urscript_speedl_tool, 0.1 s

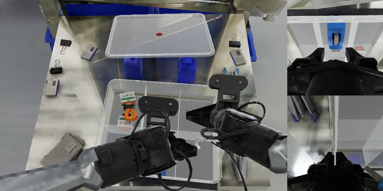R 151 638 303, 6 83 56, -99 0 11, 3. L -1 611 211, 3 94 35, -99 -1 12, 49. Camera 705, -5 87 49, 100 5 0

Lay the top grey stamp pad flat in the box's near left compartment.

speedl(in_tool([0.000, 0.000, 0.000, 0.00, 0.00, 0.00]), a=5) # right
rq_move(255) # right
speedl(in_tool([0.012, 0.212, 0.006, 0.13, 0.18, 0.51]), a=5) # left
rq_move(92) # left
